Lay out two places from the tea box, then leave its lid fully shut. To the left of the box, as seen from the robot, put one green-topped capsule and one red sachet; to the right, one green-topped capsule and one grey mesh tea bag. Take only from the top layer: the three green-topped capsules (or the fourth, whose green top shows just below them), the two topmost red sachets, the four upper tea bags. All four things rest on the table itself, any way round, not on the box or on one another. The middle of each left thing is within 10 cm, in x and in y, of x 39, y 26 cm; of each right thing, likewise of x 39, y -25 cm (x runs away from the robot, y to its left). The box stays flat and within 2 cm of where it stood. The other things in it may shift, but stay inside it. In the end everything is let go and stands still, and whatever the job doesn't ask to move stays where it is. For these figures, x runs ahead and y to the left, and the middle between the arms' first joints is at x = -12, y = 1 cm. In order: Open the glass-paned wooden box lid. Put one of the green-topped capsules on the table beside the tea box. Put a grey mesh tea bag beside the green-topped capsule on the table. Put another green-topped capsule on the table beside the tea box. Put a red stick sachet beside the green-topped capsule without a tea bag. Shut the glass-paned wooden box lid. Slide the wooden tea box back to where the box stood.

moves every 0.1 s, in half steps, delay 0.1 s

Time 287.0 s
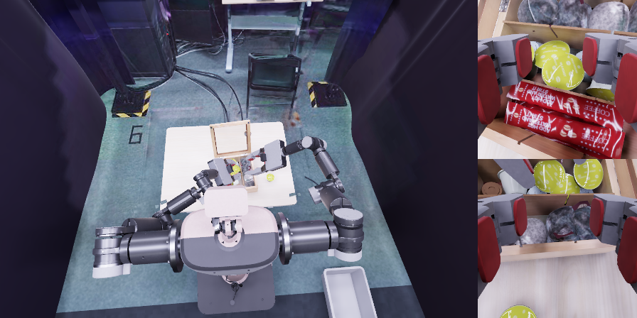C562 R516836418437577510498486599070e604759355 L495843416536580547537534414056e418775324

hold
hold
hold
hold
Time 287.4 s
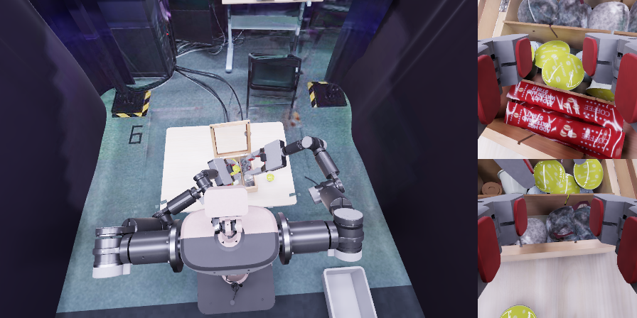C562 R516836418437577510498486599069e604759355 L495843416536580547537534414056e418775324

hold
hold
hold
hold
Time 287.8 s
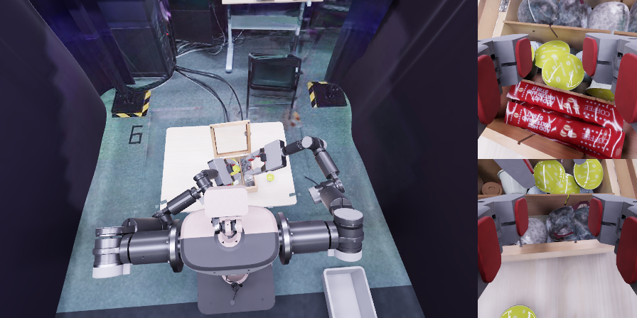C562 R516836418437577510498486599068e604759355 L495843416536580547537534414056e418775324

hold
hold
hold
hold
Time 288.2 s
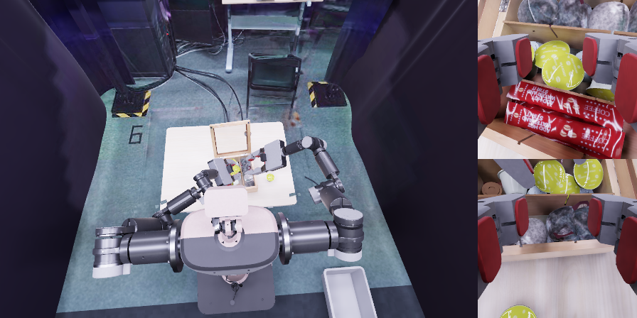C562 R516836418437577510498486599071e604759355 L495843416536580547537534414056e418775324

hold
hold
hold
hold
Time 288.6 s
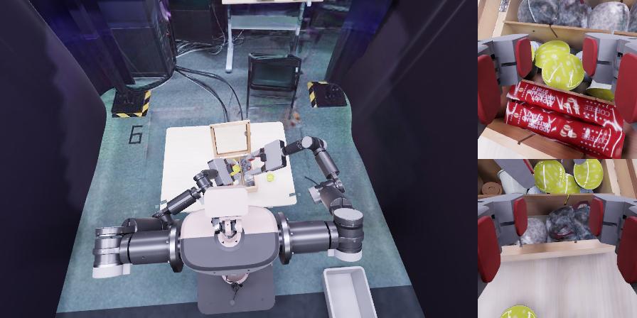C562 R516836418437577510498486599070e604759355 L495843416536580547537534414056e418775324

hold
hold
hold
hold
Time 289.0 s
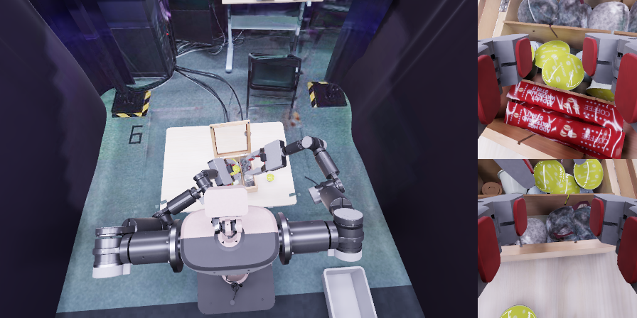C562 R516836418437577510498486599070e604759355 L495843416536580547537534414056e418775324

hold
hold
hold
hold
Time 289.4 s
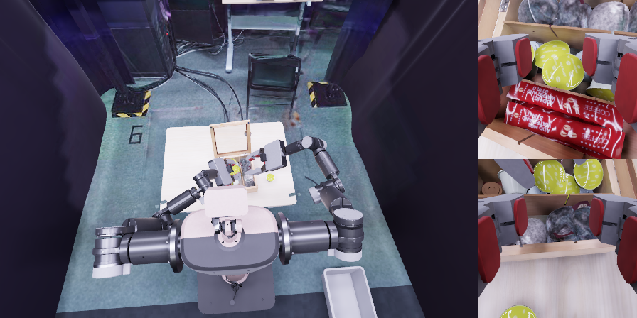C562 R516836418437577510498486599069e604759355 L495843416536580547537534414056e418775324

hold
hold
hold
hold
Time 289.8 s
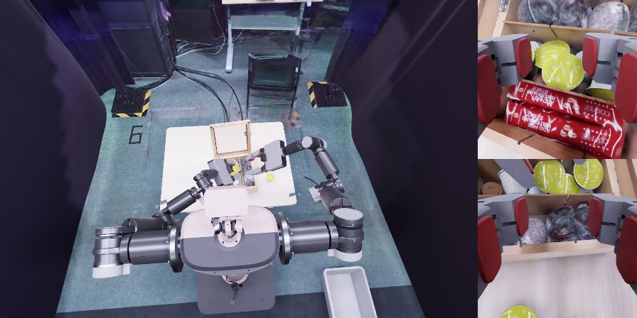C562 R516836418437577510498486599068e604759355 L495843416536580547537534414056e418775324

hold
hold
hold
hold
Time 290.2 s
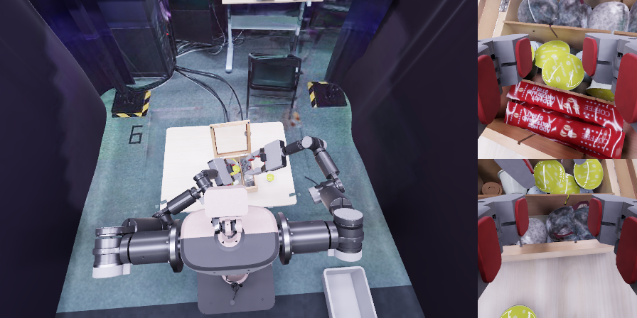C562 R516836418437577510498486599069e604759355 L495843416536580547537534414056e418775324

hold
hold
hold
hold
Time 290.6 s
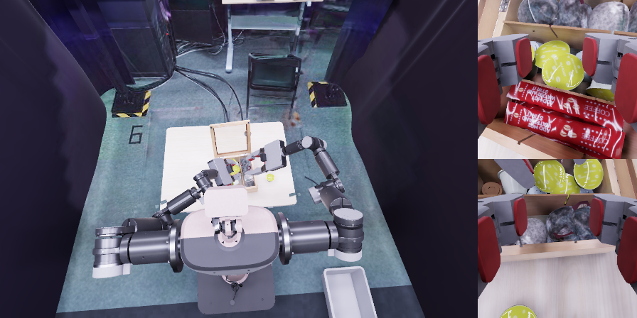C562 R516836418437577510498486599071e604759355 L495843416536580547537534414056e418775324

hold
hold
hold
hold
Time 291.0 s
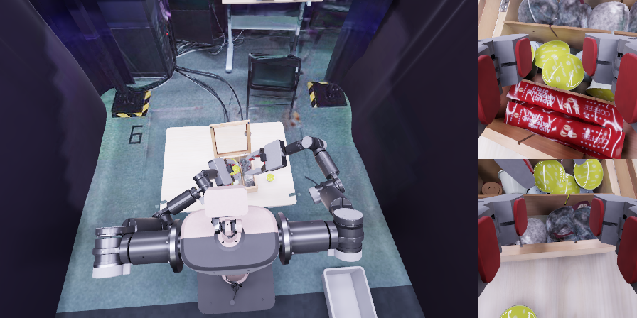C562 R516836418437577510498486599070e604759355 L495843416536580547537534414056e418775324

hold
hold
hold
hold
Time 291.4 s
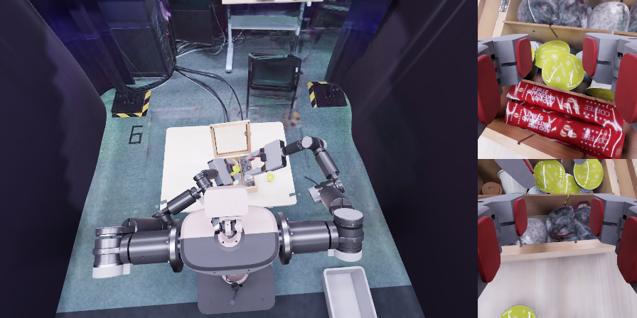C562 R516836418437577510498486599069e604759355 L495843416536580547537534414056e418775324

hold
hold
hold
hold
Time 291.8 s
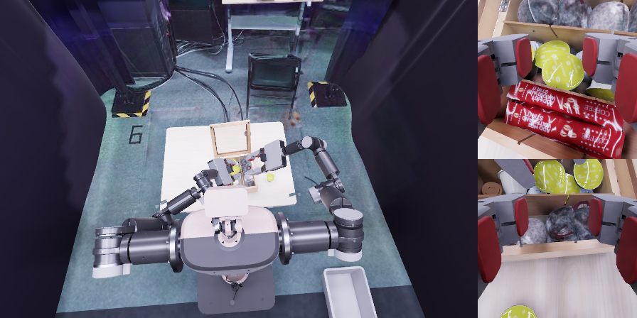C562 R516836418437577510498486599068e604759355 L495843416536580547537534414056e418775324

hold
hold
hold
hold
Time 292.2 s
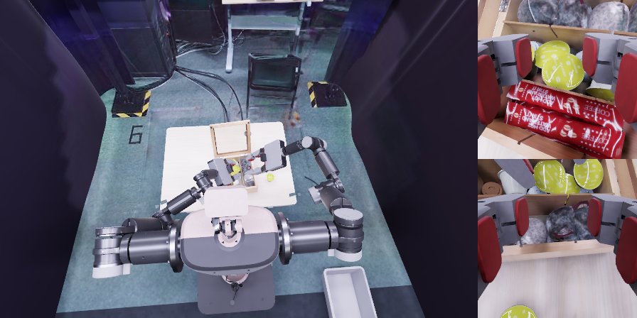C562 R516836418437577510498486599069e604759355 L495843416536580547537534414056e418775324

hold
hold
hold
hold
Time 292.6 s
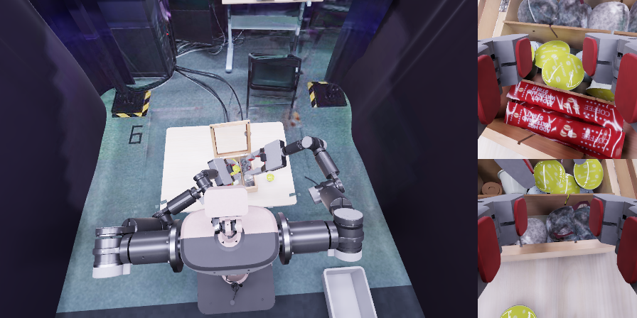C562 R516836418437577510498486599071e604759355 L495843416536580547537534414056e418775324

hold
hold
hold
hold
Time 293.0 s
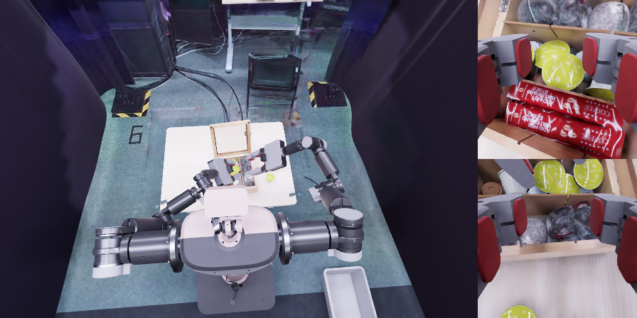C562 R516836418437577510498486599070e604759355 L495843416536580547537534414056e418775324

hold
hold
L498506502
L496512504
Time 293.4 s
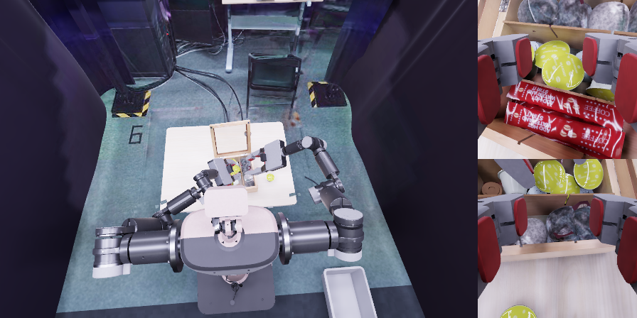C562 R516836418437577510498486599068e604759355 L496843416537580547537534414056e418775324

L498514504
L498514504
L498512502
L498510502
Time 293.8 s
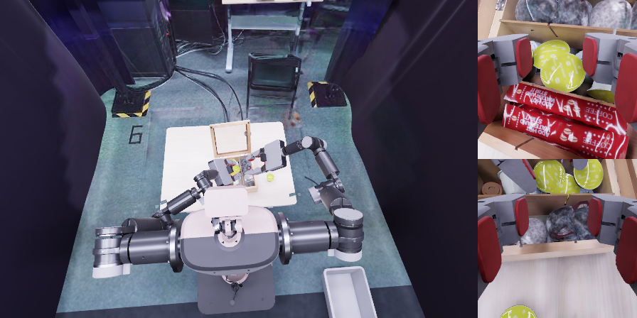C562 R516836418437577510498486599068e604759355 L496845416537580547537534413056e417775325

L500510502e490500505
L500510502e490500505
L498510502
L500510500
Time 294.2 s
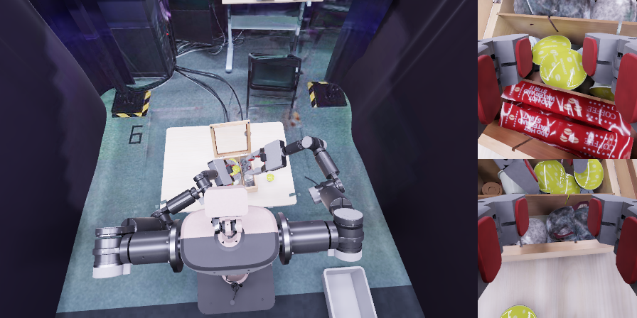C562 R516836418437577510498486599069e604759355 L495848417537580547537534414056e416775325

L498506500
L498502500
hold
hold
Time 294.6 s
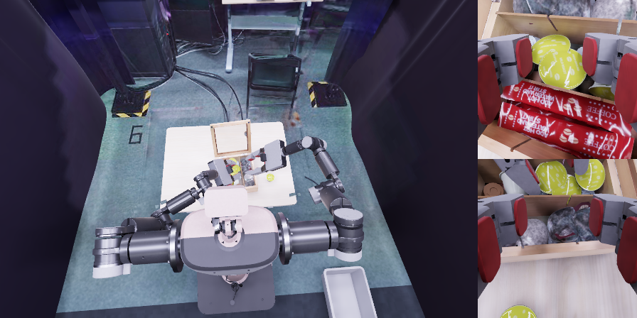C562 R516836418437577510498486599071e604759355 L495848418537580548537534414056e416775325

hold
hold
hold
hold
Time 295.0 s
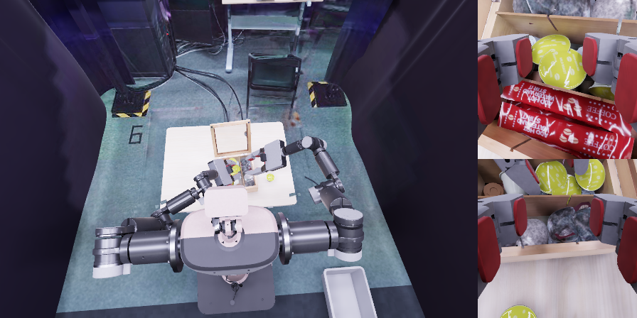C562 R516836418437577510498486599070e604759355 L495848418537580548537534414056e416775325

hold
hold
hold
hold
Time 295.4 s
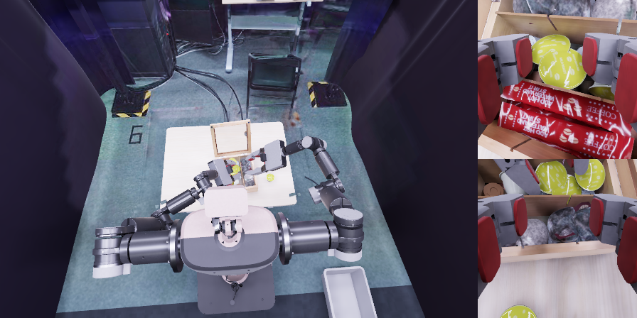C562 R516836418437577510498486599069e604759355 L495848418537580548537534414056e416775325

hold
hold
hold
hold
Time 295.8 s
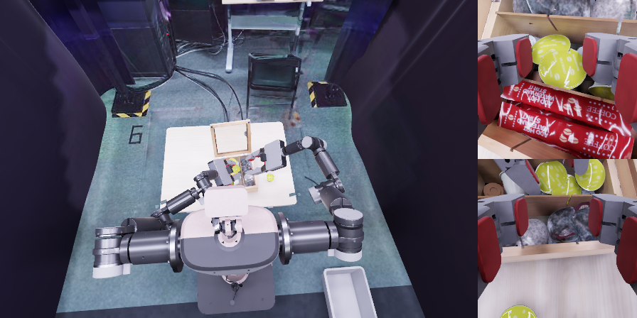C562 R516836418437577510498486599068e604759355 L495848417537580548537534414056e416775325

hold
hold
hold
hold
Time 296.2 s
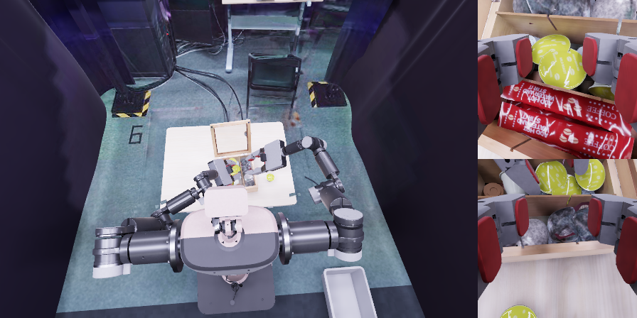C562 R516836418437577510498486599069e604759355 L495848417537580548537534414056e416775325

hold
hold
hold
hold
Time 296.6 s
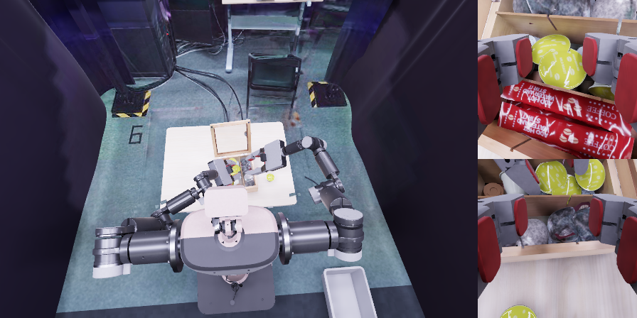C562 R516836418437577510498486599070e604759355 L495848417537580548537534414056e416775325

hold
hold
hold
hold
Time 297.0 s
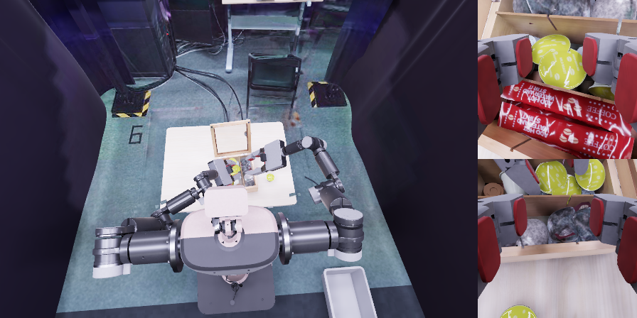C562 R516836418437577510498486599070e604759355 L495848417537580548537534414056e416775325

hold
hold
hold
hold
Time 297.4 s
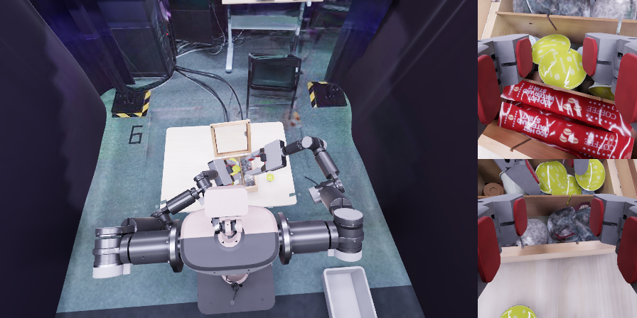C562 R516836418437577510498486599068e604759355 L495848417537580548537534414056e416775325

hold
hold
hold
hold
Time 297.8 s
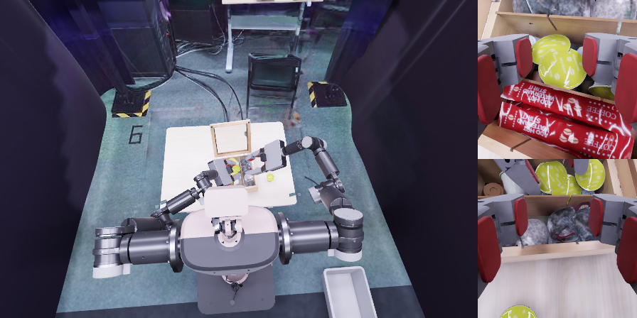C562 R516836418437577510498486599068e604759355 L495848417537580548537534414056e416775325

hold
hold
hold
hold
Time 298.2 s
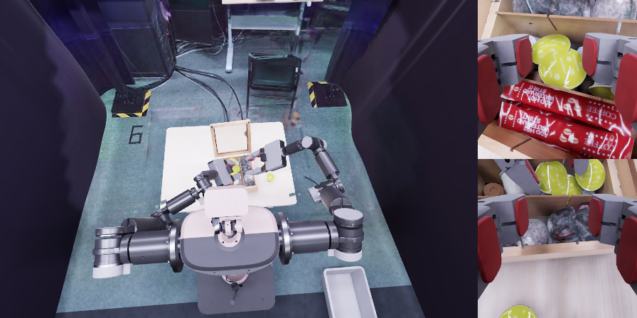C562 R516836418437577510498486599068e604759355 L495848417537580548537534414056e416775325

hold
hold
hold
hold
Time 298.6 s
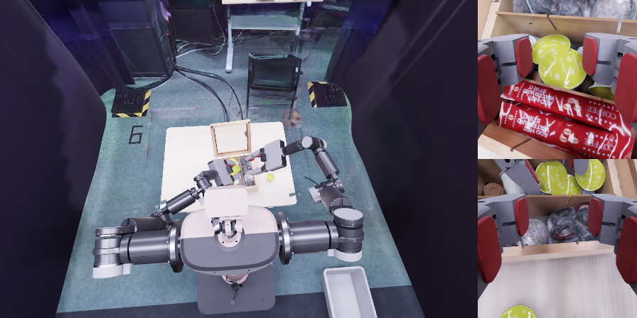C562 R516836418437577510498486599069e604759355 L495848417537580548537534414056e416775325

hold
hold
hold
hold
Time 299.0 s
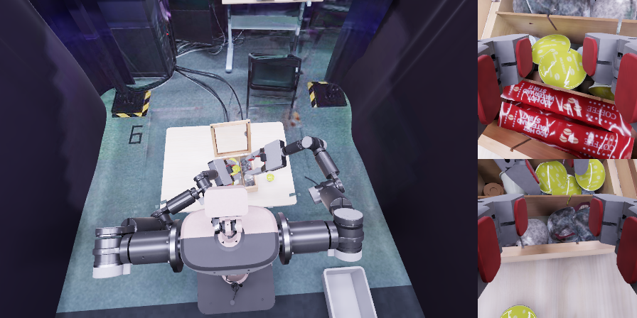C562 R516836418437577510498486599070e604759355 L495848417537580548537534414056e416775325

hold
hold
hold
hold
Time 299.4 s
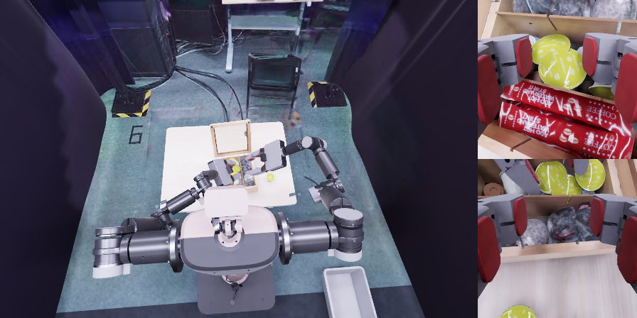C562 R516836418437577510498486599070e604759355 L495848417537580548537534414056e416775325

hold
hold
hold
hold
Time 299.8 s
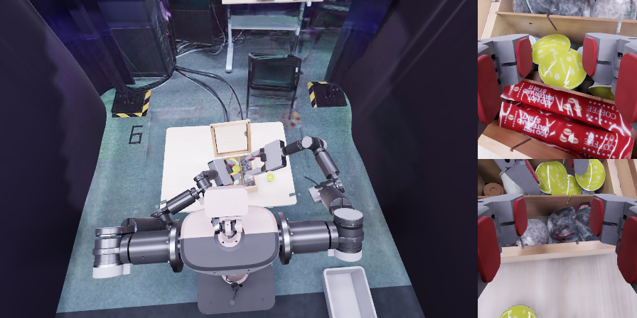C562 R516836418437577510498486599067e604759355 L495848417537580548537534414056e416775325

hold
hold
hold
hold
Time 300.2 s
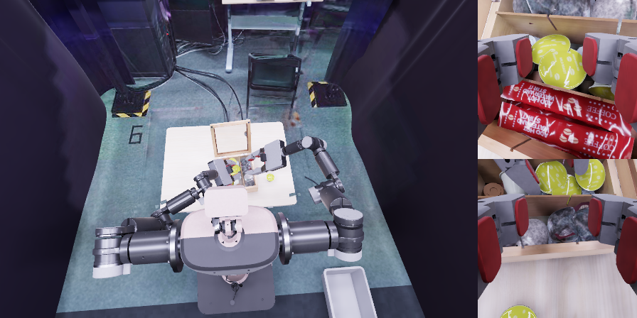C562 R516836418437577510498486599068e604759355 L495848417537580548537534414056e416775325

hold
hold
hold
hold
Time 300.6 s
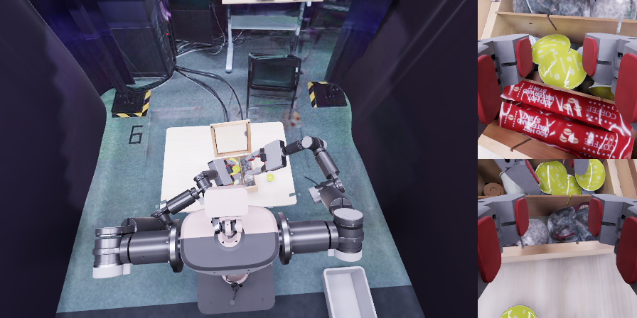C562 R516836418437577510498486599069e604759355 L495848417537580548537534414056e416775325

hold
hold
hold
hold
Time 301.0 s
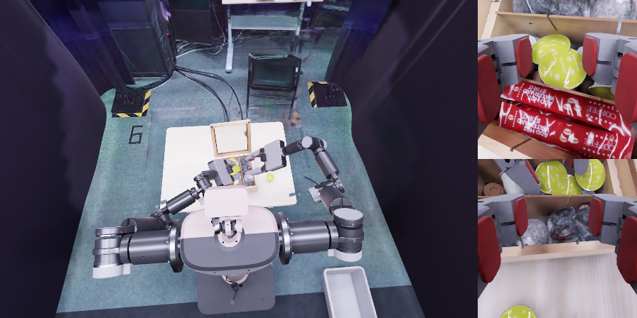C562 R516836418437577510498486599070e604759355 L495848417537580548537534414056e416775325

hold
hold
hold
hold
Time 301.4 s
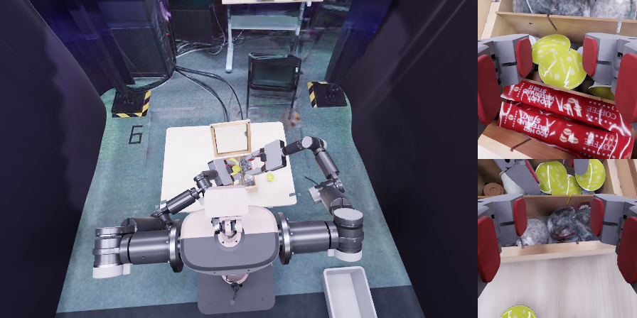C562 R516836418437577510498486599071e604759355 L495848417537580548537534414056e416775325

hold
hold
hold
hold
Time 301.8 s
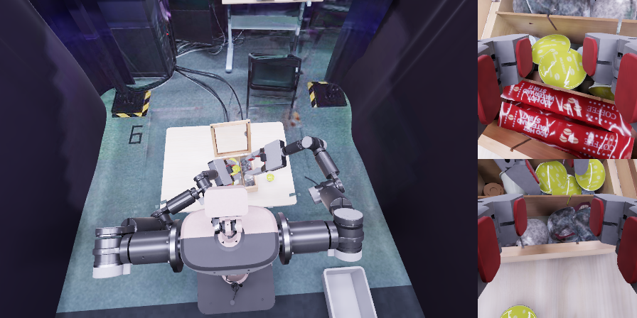C562 R516836418437577510498486599069e604759355 L495848417537580548537534414056e416775325

hold
hold
hold
hold
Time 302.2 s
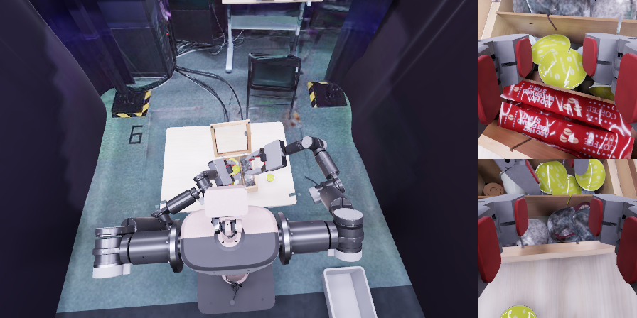C562 R516836418437577510498486599068e604759355 L495848417537580548537534414056e416775325

hold
hold
hold
hold
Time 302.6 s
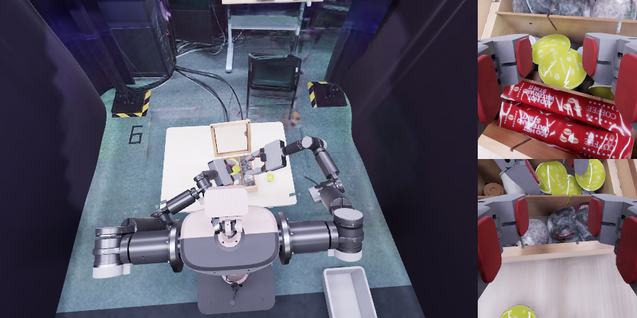C562 R516836418437577510498486599069e604759355 L495848417537580548537534414056e416775325

hold
hold
hold
hold
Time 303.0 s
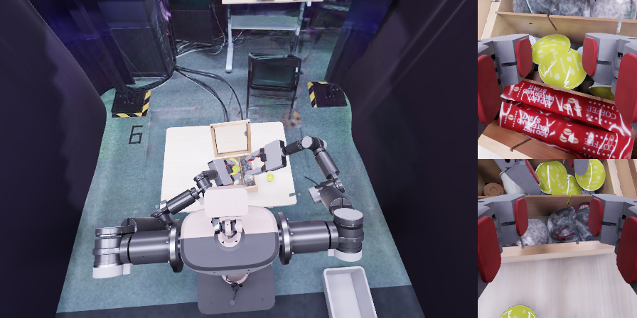C562 R516836418437577510498486599070e604759355 L495848417537580548537534414056e416775325

hold
hold
hold
hold
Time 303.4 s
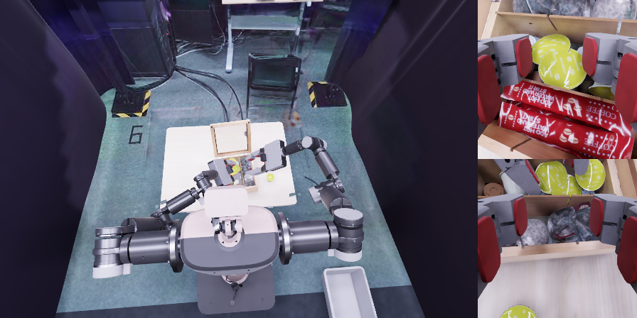C562 R516836418437577510498486599070e604759355 L495848417537580548537534414056e416775325

hold
hold
hold
hold
